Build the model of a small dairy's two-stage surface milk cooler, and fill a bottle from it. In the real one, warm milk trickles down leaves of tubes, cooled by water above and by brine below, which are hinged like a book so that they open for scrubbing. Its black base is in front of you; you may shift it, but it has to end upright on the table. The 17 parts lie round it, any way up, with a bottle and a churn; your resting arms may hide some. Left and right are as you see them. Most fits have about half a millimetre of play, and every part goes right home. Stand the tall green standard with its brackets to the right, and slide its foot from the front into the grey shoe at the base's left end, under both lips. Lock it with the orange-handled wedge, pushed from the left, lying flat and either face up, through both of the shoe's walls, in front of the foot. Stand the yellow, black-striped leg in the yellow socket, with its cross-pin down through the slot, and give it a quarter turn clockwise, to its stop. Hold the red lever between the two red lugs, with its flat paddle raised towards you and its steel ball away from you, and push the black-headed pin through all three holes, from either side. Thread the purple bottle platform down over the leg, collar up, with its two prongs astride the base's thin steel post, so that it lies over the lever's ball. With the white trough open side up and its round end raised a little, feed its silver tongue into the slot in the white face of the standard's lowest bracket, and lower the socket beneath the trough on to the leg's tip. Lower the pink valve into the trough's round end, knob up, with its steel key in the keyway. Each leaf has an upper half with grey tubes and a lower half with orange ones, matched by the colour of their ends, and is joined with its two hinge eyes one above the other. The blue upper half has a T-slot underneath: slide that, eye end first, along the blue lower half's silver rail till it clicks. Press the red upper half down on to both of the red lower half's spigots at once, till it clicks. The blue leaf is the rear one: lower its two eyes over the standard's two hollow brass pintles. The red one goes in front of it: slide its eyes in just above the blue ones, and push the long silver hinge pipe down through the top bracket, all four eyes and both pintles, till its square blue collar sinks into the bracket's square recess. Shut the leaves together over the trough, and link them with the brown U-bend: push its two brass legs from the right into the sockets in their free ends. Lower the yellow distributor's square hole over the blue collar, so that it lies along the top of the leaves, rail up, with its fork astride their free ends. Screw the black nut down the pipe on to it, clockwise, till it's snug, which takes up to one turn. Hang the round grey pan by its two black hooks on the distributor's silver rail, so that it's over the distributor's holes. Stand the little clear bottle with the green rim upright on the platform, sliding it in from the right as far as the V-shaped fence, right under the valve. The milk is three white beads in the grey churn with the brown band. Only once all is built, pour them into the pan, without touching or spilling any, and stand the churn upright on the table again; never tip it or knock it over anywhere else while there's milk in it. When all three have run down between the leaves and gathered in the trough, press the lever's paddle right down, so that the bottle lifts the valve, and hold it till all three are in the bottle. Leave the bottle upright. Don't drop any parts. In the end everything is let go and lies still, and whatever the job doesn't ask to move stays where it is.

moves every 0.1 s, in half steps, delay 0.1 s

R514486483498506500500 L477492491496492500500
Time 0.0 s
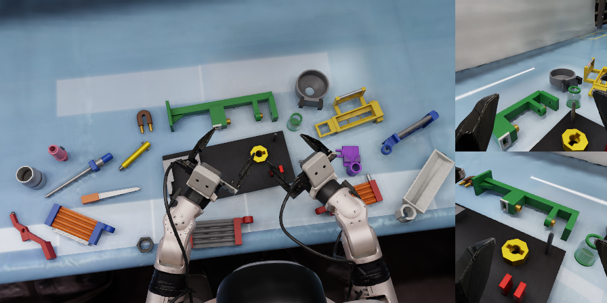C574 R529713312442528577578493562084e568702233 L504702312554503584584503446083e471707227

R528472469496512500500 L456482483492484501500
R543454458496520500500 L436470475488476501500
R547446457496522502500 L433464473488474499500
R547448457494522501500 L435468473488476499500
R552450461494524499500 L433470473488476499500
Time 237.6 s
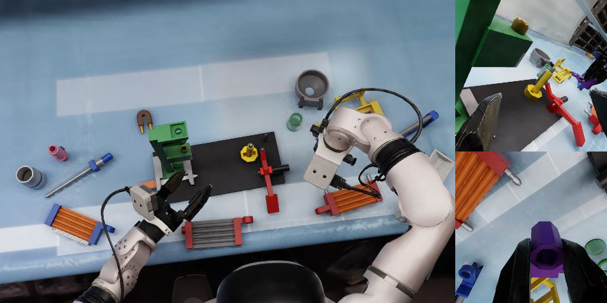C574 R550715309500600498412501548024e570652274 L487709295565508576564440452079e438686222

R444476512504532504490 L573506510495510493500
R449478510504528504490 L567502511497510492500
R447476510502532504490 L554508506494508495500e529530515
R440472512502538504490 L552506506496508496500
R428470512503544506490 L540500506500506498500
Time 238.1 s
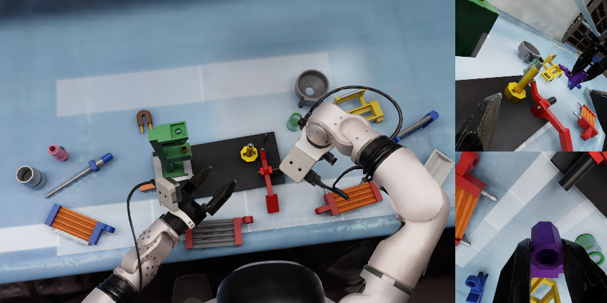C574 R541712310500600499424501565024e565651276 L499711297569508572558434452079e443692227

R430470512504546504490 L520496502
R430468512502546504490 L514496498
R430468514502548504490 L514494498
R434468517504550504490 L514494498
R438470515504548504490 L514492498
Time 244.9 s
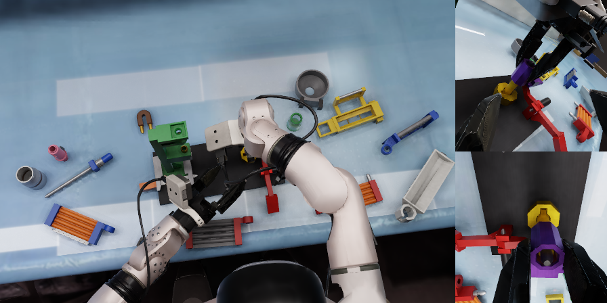C574 R513719314498600500483500599024e537658281 L503710298570508571557434451079e445695228

hold
hold
hold
R500508500
R500516500
R500520500
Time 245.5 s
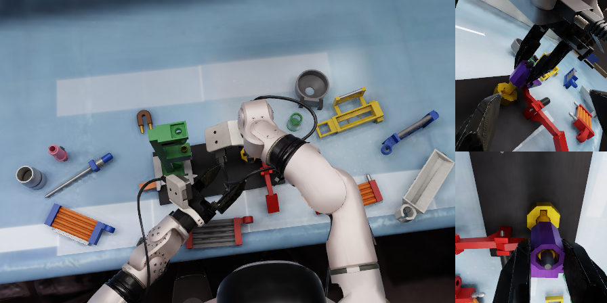C574 R513720314498600500483500598024e537659280 L503710298570508571557434451079e445695228

R500518500
R500516500
R500514500
R500514500
R500512502
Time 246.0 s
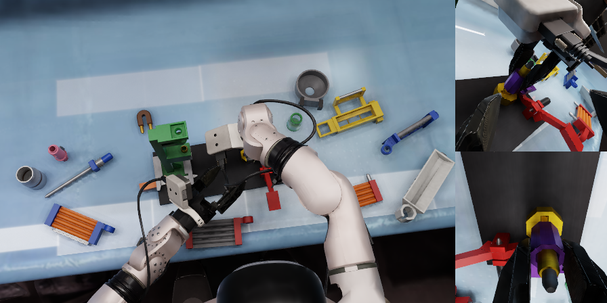C574 R513724314498600500483500598024e536662280 L503710298570508571557434451079e445695228

R500512502
R500508500
hold
hold
hold
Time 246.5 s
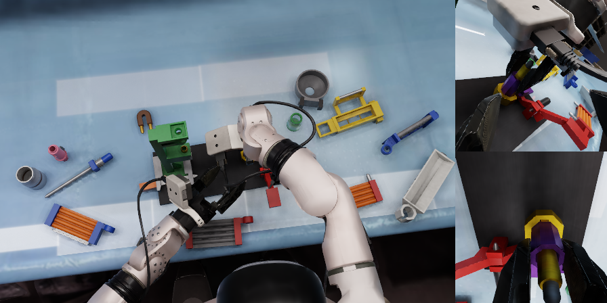C574 R513726314498600500483500599024e535663280 L503710298570508571557434451079e445695228

R500500500502498500516
R500500500502498500516
R500500498500500500513
hold
hold
hold
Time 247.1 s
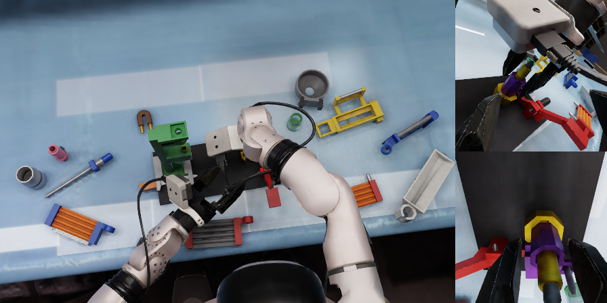C574 R513726314498600501482499598038e536663280 L503710298570508571557434451079e445695228

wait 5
R500480500
R500458502
R498448500
R494450495
R495470493
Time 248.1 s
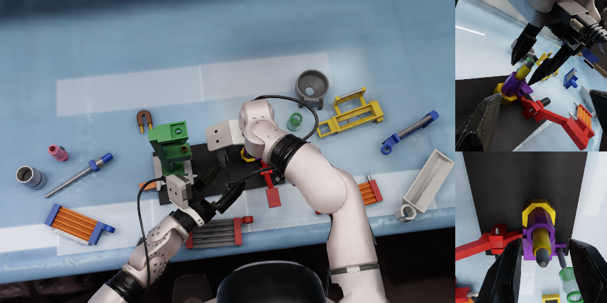C574 R513719315499600502482498598038e537659281 L503710298570508571557434451079e445695228

R496488496
R496500496
R496500498
R496500500
hold
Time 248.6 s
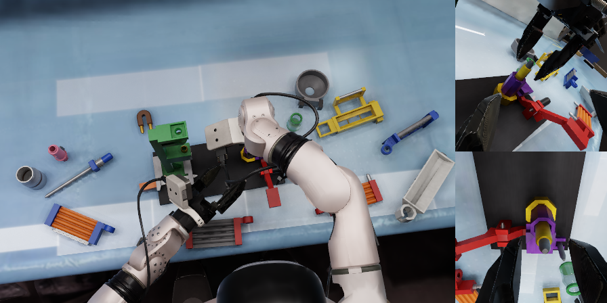C574 R513716315499600501482498598038e538656281 L503710298570508571557434451079e445695228

hold
hold
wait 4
R523502494506514503500
R545502491511528505500
R556502484515536508500
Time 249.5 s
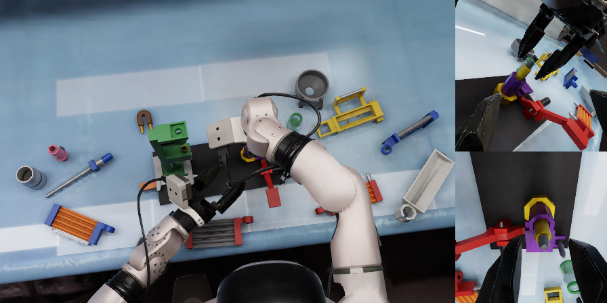C574 R516716315498600504487496599038e541656281 L503710298570508571557434451079e445695228

R551504479517536510500
R548502481519538510500
R546500483519538512500
R546496485519538512500
R546494487519538512500
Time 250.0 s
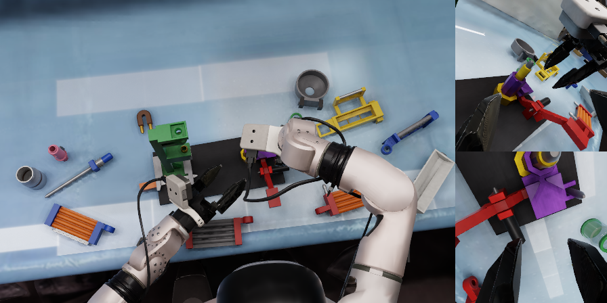C574 R530718312494598518520483597038e559657279 L503710298570508571557434451079e445695228

R543492489521538512507
R543490491521536512507
R545488493521536512508
R547486495523538513505
R547486493523538513507
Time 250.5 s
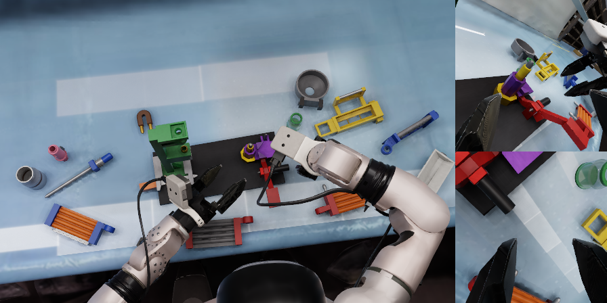C574 R543719309496594533550474582048e573663272 L503710298570508571557434451079e445695228

R547486495525538513505e551492453
R547484497525536513507e550482451
R545492493523538515505
R542500484518536516507
R545490495523538515505
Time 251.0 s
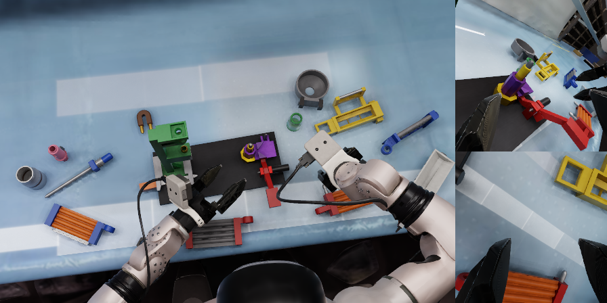C574 R556719306502588547575468558058e584664261 L503710298570508571557434451079e445695228

R547488497525538515507
R547490497525538515505
R549488497525538515507
R546488499525538513505
R548488499525538513507
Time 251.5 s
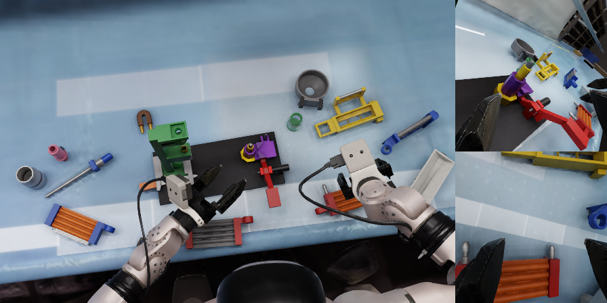C574 R569719304511581557591469527068e590660250 L503710298570508571557434451079e445695228

R548490499525540513505
R553490498525540513507
R553490498525540513505
R555490498525540511507
R553492498523540513505
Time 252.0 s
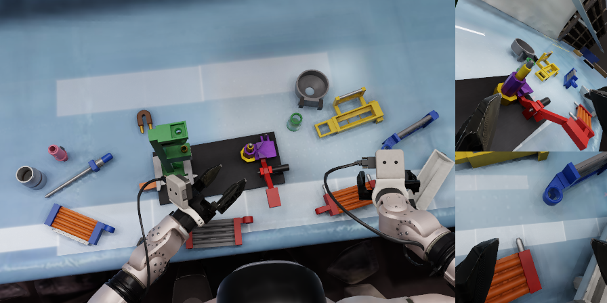C574 R582719302524573564597475492079e592656243 L503710298570508571557434451079e445695228

R559494494521542510500
R563496491521542510500
R566498489519542510500
R566500489519542510500
R543500491511526505500
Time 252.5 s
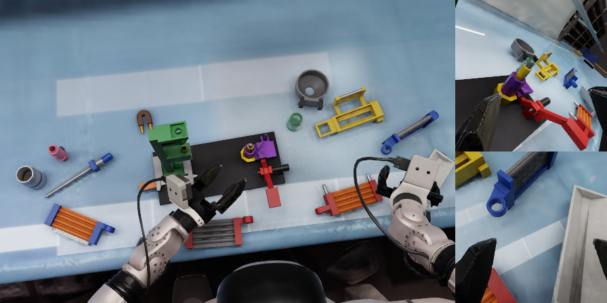C574 R594719301538566565590488459082e592656241 L503710298570508571557434451079e445695228

R537502492510522505500
R537504492508520505500
R541506492510524505500e504522484
R532498499510518503500
R525496509508512501500
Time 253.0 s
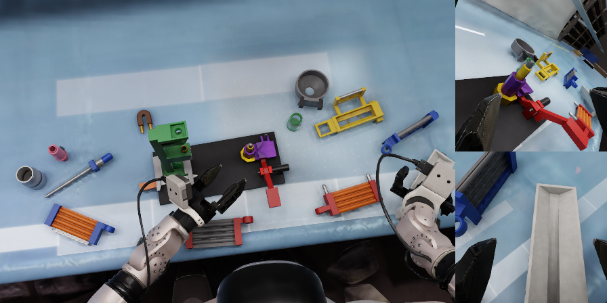C574 R603721299546564561582496442082e593659239 L503710298570508571557434451079e445695228

R519500506504506498500
R518506504500504500500
R516506504e501524488
R513508505500502500500e500530486
R515502508
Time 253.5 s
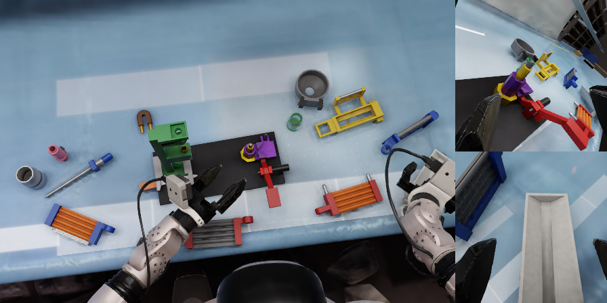C574 R606722300549563560578500438082e593663238 L503710298570508571557434451079e445695228

R513494507
R506496501
hold
hold
hold
R507506507500500498485
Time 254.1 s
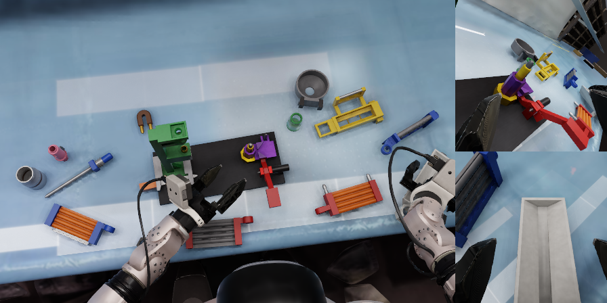C574 R608722301550562560578499437082e593666237 L503710298570508571557434451079e445695228

R515514514500500498485
R518518516500500498492
R513516505
R512514503e495528493
R510512505e495530493
